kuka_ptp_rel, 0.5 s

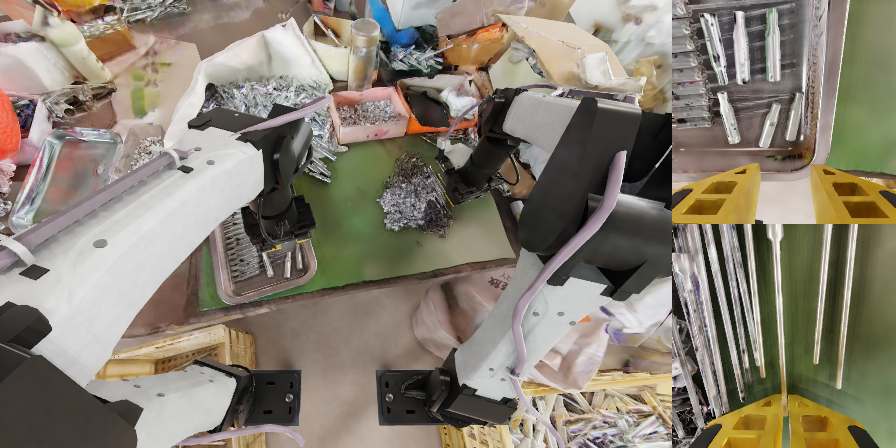R joints -14 122 87 -57 1 -34, 378 -267 13, -2 0 -100, 34 -94 -1, 2. L joints -17 88 64 -66 1 -35, 246 91 96, 0 0 -100, 30 -95 0, 27. Camera 56 7 550, 44 0 -90, 0 -100 0

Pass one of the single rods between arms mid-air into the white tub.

R: PTP_REL {A1 1.25, A2 -4.62, A3 4.08, A4 -7.05, A5 -2.29, A6 1.52}
R: GRIP(0.1)
L: PTP_REL {A1 12.99, A2 14.21, A3 12.32, A4 11.64, A5 34.95, A6 12.34}
L: GRIP(28.4)
